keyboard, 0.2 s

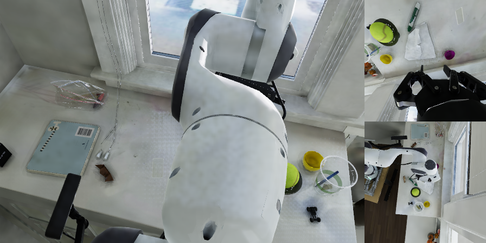R 160 583 495, 0 100 8, -90 -4 44, 67. Camera 761, 1 80 60, 100 -1 0

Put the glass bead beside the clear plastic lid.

> a13 f7 w22 i1 x1
